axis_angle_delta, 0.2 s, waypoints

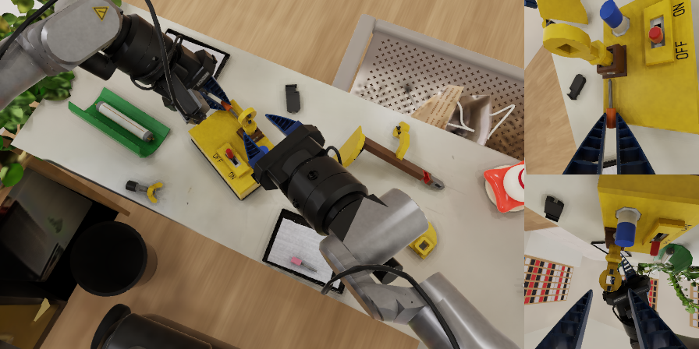R 475 -59 147, 52 70 -49, -85 50 -17, 44. L 531 39 68, 12 -65 -75, -74 45 -50, 11. Camera 228 -157 758, 27 10 -96, 35 -94 0

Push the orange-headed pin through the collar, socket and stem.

right rotation: -0.21 -0.88 0.42 0.1; gripper: 4.5
left position: -0.3 -0.6 -0.1; rotation: 0.74 -0.37 -0.56 1.5; gripper: 0.0
